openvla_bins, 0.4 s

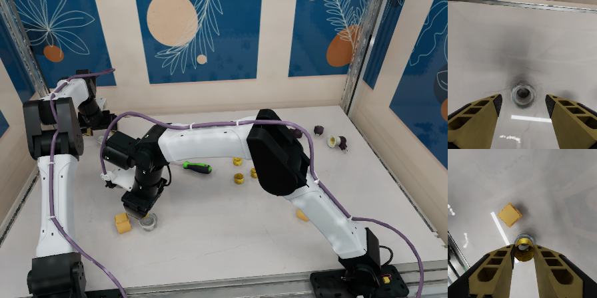R -209 152 768, -30 66 69, 33 -61 73, 26. L -421 -56 1045, -7 48 87, 98 -12 14, 67. Camera 676, 0 -77 -64

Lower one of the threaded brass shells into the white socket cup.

130 134 132 126 131 124 60 128 133 132 125 128 128 186
